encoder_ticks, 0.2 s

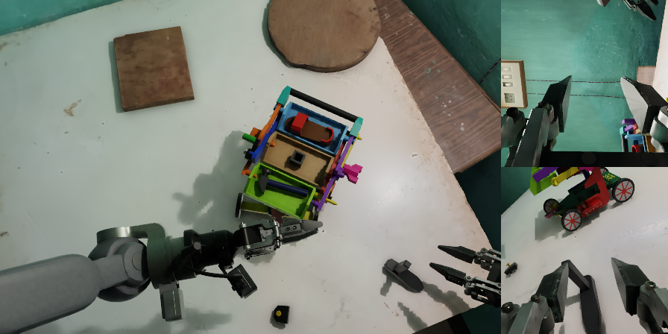R joints -26 -4 -53 114 74 15 -32, 325 -188 99, 39 83 -41, 78 -53 -34, 44. L joints -48 -23 128 -118 40 -12 -51, 334 55 232, 26 -97 1, 1 -1 -100, 48. Camera 183 140 922, 33 2 -94, 6 -100 0
1750,2007,1440,3345,2892,2215,1687,44,1507,1785,3507,705,2505,1908,1466,48

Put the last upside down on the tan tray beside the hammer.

1731,1982,1419,3378,2816,2256,1742,44,1507,1786,3506,705,2506,1908,1466,48
